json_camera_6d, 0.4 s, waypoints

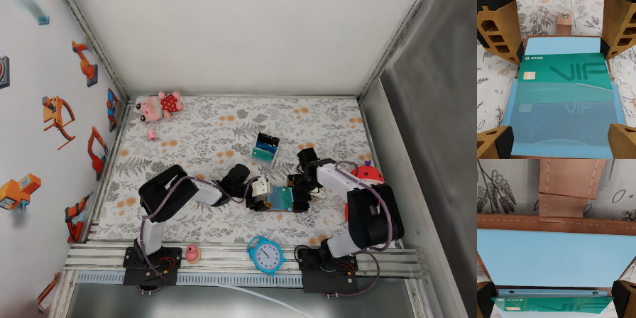R 208 147 971, -27 49 83, 5 86 -50, 84. L 119 144 971, 88 22 42, 2 87 -49, 66. Camera 946, -1 -48 -87
{"right": {"position": [0.208, 0.147, 0.971], "rotation": [0.961, 0.100, 0.259, 0.045, 0.864, -0.501], "gripper": 0.084}, "left": {"position": [0.119, 0.144, 0.971], "rotation": [0.475, -0.434, -0.765, 0.015, 0.874, -0.486], "gripper": 0.066}}

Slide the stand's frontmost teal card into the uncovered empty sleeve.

{"right": {"position": [0.209, 0.145, 0.969], "rotation": [0.960, 0.107, 0.257, 0.036, 0.867, -0.496], "gripper": 0.080}, "left": {"position": [0.119, 0.144, 0.971], "rotation": [0.474, -0.433, -0.767, 0.014, 0.874, -0.485], "gripper": 0.066}}
